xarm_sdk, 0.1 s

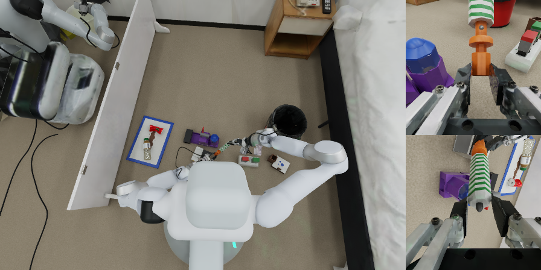R 402 -142 247, 10 66 -74, -5 75 66, 29. L 345 -57 151, 57 -75 -33, -80 -60 -3, 22. Camera 29 30 1491, 32 1 -95, 5 -100 0
right.set_servo_cartesian([401.5, -142.2, 246.7, 138.2, 6.2, 178.5])
right.set_gripper_position(244)
left.set_servo_cartesian([345.0, -57.3, 151.3, -174.9, -70.5, -58.1])
left.set_gripper_position(183)

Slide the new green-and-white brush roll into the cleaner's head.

right.set_servo_cartesian([400.5, -140.7, 244.6, 138.3, 6.1, 178.6])
right.set_gripper_position(0)
left.set_servo_cartesian([344.8, -59.0, 152.3, -175.3, -70.7, -57.8])
left.set_gripper_position(0)
